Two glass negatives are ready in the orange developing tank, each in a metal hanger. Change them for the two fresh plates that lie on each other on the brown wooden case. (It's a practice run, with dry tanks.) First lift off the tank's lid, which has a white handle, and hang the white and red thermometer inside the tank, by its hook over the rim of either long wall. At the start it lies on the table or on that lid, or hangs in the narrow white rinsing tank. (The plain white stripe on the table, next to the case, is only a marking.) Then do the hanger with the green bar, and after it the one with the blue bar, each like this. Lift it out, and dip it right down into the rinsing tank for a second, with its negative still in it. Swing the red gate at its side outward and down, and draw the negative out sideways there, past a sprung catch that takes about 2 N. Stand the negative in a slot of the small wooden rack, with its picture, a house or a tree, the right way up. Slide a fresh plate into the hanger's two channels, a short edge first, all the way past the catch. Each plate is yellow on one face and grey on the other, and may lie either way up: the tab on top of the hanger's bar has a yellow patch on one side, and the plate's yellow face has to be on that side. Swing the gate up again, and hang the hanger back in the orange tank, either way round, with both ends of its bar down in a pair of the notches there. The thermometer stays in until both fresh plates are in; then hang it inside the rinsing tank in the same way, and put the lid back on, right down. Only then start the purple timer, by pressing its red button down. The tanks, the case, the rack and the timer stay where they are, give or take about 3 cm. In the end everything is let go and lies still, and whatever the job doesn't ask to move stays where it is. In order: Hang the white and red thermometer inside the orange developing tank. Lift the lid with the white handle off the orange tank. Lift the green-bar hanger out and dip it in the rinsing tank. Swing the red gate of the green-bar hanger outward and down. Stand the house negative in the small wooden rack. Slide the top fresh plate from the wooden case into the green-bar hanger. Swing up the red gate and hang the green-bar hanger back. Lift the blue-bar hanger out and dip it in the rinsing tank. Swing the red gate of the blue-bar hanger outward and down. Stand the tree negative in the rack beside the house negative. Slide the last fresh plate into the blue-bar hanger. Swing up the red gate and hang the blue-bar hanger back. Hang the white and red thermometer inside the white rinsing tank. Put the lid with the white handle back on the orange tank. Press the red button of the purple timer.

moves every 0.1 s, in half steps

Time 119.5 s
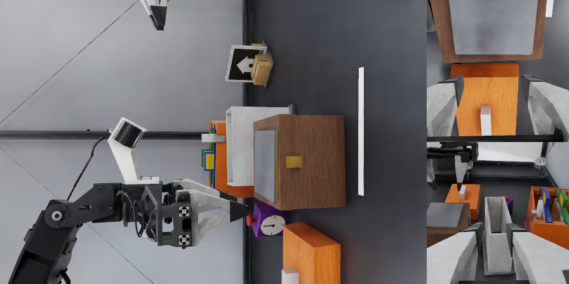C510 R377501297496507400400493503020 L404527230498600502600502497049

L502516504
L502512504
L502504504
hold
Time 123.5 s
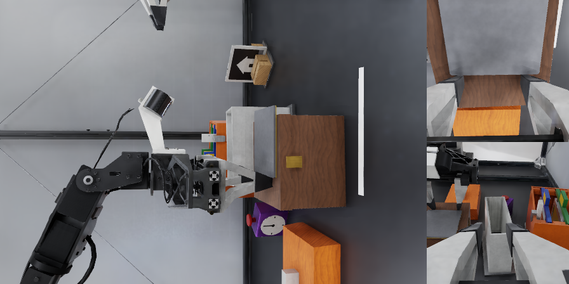C510 R377501297496508400400493503020 L403535238499600500600501498049

L506498526
L506496522
L505498516
L507498510
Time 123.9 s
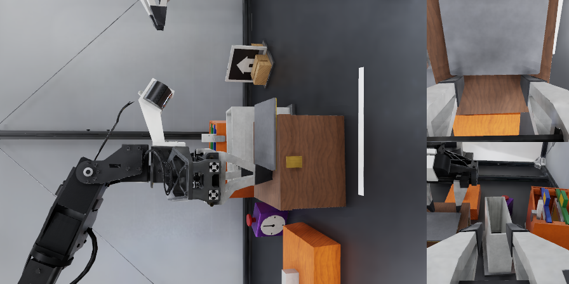C510 R377501297496508400400493503020 L403535241499600500600501498049

L507498508
L507498508
L505498508
L507498508
L504498506
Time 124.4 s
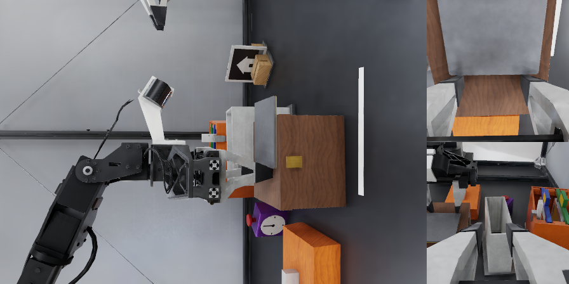C510 R377501297496508400400493503020 L404535241498600500600502497049

L502498504
hold
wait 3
L492458495500508500500
L485416493500516500500
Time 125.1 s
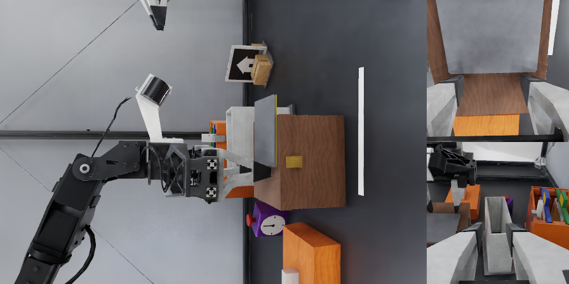C510 R377501297496508400400493503020 L404533241499600499600501494049

L468398494502528500500
L452396497504536502500
L440412496504538502500
L438424496504538502500
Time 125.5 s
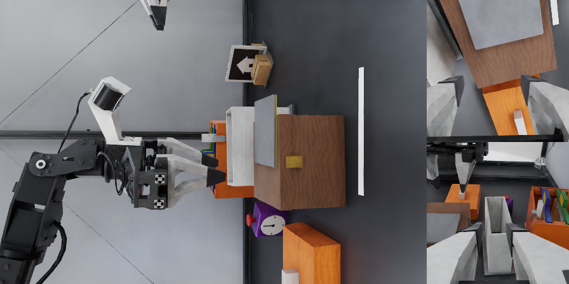C510 R377501297496507400400493503020 L399521241499600499597500474049

L440440496504540500500
L440452496504540500500
L437468494504540502500
L440482496502540502500
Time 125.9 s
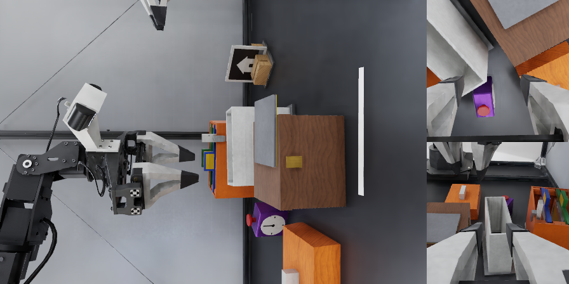C510 R377501297496507400400493503020 L388513242499600501584501446049

L442492496500540500500
L442498496500542500500
L441498494500540500500
L441498494500540500500
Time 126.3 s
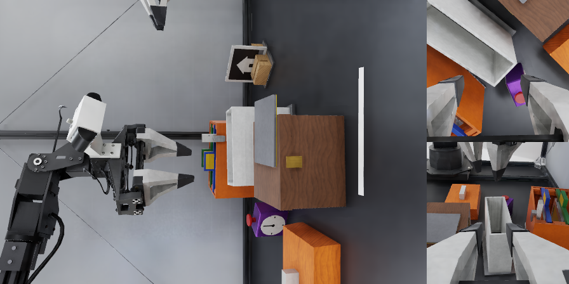C510 R377501297496507400400493503020 L379513241500600502566501425049

L441498494500540500500
L442498496500540500500
L442498496500540500500
L444500496500540498500
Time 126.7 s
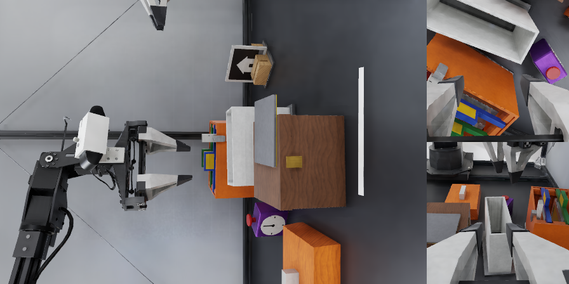C510 R377501297496507400400493503020 L370513242500600502544502410049

L443498494500540498500
L441498492500540500500
L441498492498540500500
L443498494500540500500
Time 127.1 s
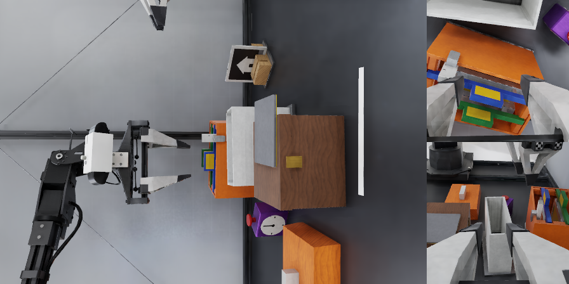C510 R377501297496507400400493503020 L361514242501600502518501402049

L445496494500540500500
L449498492500534500500
L461496493500526498500
L472500494500520498500
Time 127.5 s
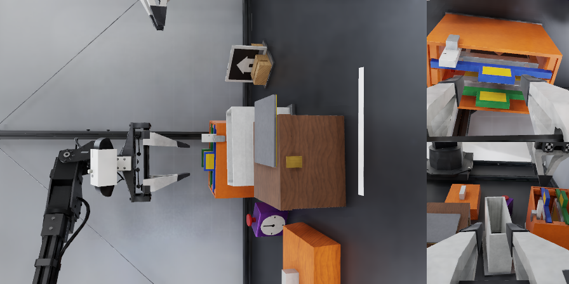C510 R377501297496507400400493503020 L354514241501600501497501400049

L477504494500514498500
L479508491500510500500
L481508491500510498500
L481508491500510500500
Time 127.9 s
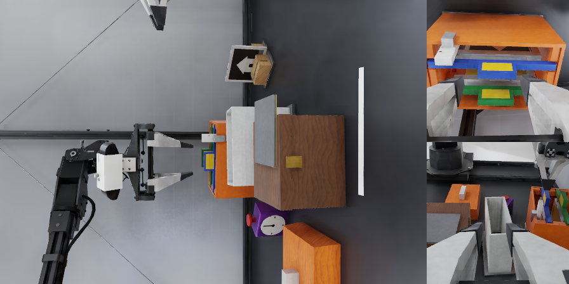C510 R377501297496507400400493503020 L352516241501600501490501400049

L481508493500510500500
L483504493500506500500
L487500493
L491496493
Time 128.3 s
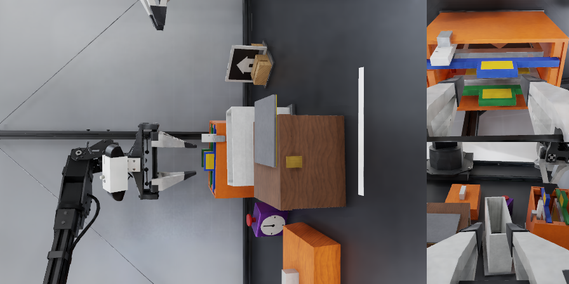C510 R377501297496507400400493503020 L350518241502600501486501401049

L491494491
L491496491
L491494491
L494494494
L498496496
